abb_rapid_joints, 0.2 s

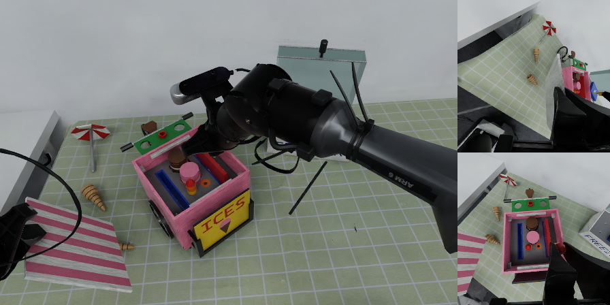R joints 47 111 -102 -12 50 19, 386 52 217, 47 34 -81, 54 -84 -3, 19. L joints 15 38 -34 -17 49 -29, 206 305 225, 69 -3 -72, 51 -68 53, 5. Camera 17 9 606, 66 3 -75, 0 -100 -5
T_ROB_R: MoveAbsJ [47.3,111.4,-101.7,-12.4,49.6,19.1], vmax, fine, tool0;
T_ROB_R: g_MoveTo 19.0;
T_ROB_L: MoveAbsJ [15.4,37.9,-34.1,-16.5,48.6,-28.6], vmax, fine, tool0;
T_ROB_L: g_MoveTo 4.9;

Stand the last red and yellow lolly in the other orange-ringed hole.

T_ROB_R: MoveAbsJ [50.1,111.6,-97.4,-14.5,45.3,21.4], vmax, fine, tool0;
T_ROB_R: g_MoveTo 15.5;
T_ROB_L: g_MoveTo 0.0;
